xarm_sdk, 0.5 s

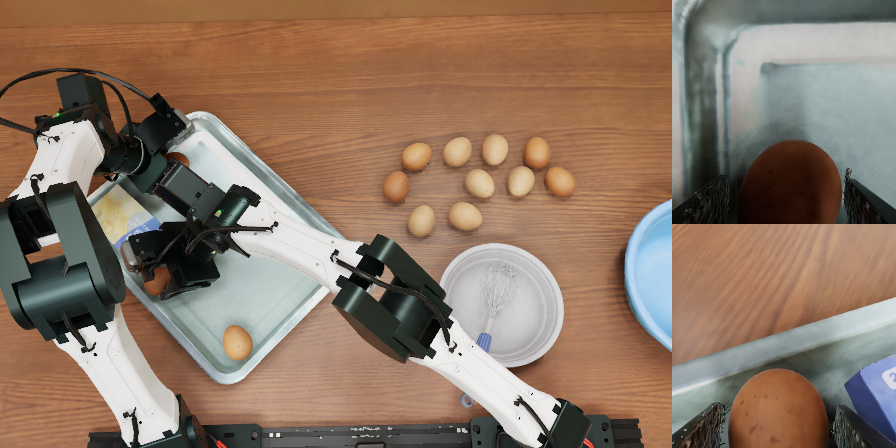R 254 310 26, -32 68 -66, 91 42 -1, 48. L 452 309 29, 29 -34 -90, -76 -65 0, 56. Camera 27 33 898, 34 0 -94, -3 -100 -1
right.set_servo_cartesian([253.5, 309.7, 26.5, -178.9, -48.9, 114.0])
right.set_gripper_position(433)
left.set_servo_cartesian([452.1, 308.8, 29.3, 179.8, -26.4, -49.3])
left.set_gripper_position(497)

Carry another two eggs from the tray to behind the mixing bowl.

right.set_servo_cartesian([254.5, 307.7, 24.0, -178.8, -48.3, 113.3])
right.set_gripper_position(315)
left.set_servo_cartesian([447.8, 304.4, 22.5, 178.8, -25.4, -48.8])
left.set_gripper_position(381)
